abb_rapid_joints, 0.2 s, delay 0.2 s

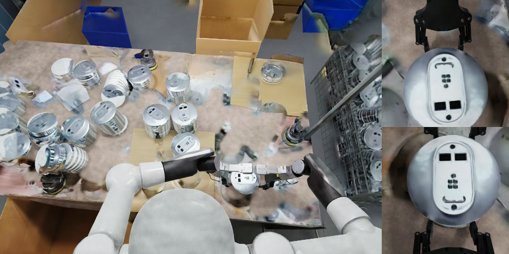R joints 56 80 -90 -88 24 -6 54, 318 -354 46, 1 46 -89, 100 -4 0, 60. L joints -62 -2 95 -68 -39 46 -27, 328 -200 39, -4 -47 -88, -100 7 0, 53. Camera 70 -24 1214, 41 1 -91, 0 -100 -1
T_ROB_R: MoveAbsJ [56.5,80.1,-89.8,-87.9,24.5,-5.7,54.1], vmax, fine, tool0;
T_ROB_R: g_MoveTo 59.9;
T_ROB_L: MoveAbsJ [-62.1,-2.3,94.8,-68.5,-39.2,45.8,-27.4], vmax, fine, tool0;
T_ROB_L: g_MoveTo 52.6;

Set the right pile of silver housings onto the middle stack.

T_ROB_R: MoveAbsJ [56.7,80.0,-89.6,-89.3,24.4,-4.3,53.5], vmax, fine, tool0;
T_ROB_R: g_MoveTo 59.1;
T_ROB_L: MoveAbsJ [-62.2,-2.9,94.6,-68.3,-39.2,46.2,-27.4], vmax, fine, tool0;
T_ROB_L: g_MoveTo 51.9;
